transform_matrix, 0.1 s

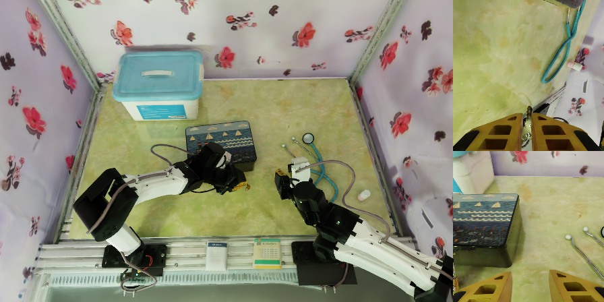R 221 -179 168, 90 24 -36, 24 -97 -5, 27. L 214 -55 97, 6 -80 -59, 26 -56 79, 5. Camera -152 11 960, 49 -1 -87, -2 -100 0
right matrix: 0.365 0.237 0.901 0.221 0.043 -0.970 0.238 -0.179 0.930 -0.048 -0.364 0.168; gripper: 0.027
left matrix: 0.963 0.264 0.060 0.214 0.204 -0.560 -0.803 -0.055 -0.178 0.785 -0.593 0.097; gripper: 0.005

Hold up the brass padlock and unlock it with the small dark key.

right matrix: 0.342 0.228 0.912 0.209 0.013 -0.971 0.238 -0.161 0.940 -0.070 -0.335 0.186; gripper: 0.026
left matrix: 0.944 0.277 0.180 0.234 0.257 -0.274 -0.927 -0.070 -0.207 0.921 -0.329 0.147; gripper: 0.000
